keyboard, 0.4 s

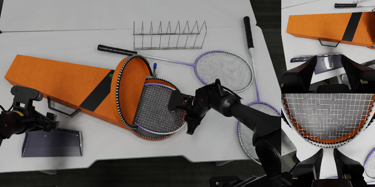R 202 856 276, -2 100 0, 33 0 94, 29. L -293 742 243, 9 89 46, 98 0 -20, 72. Camera 908, 2 92 40, 100 -2 0

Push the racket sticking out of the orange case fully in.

R> a23 w9
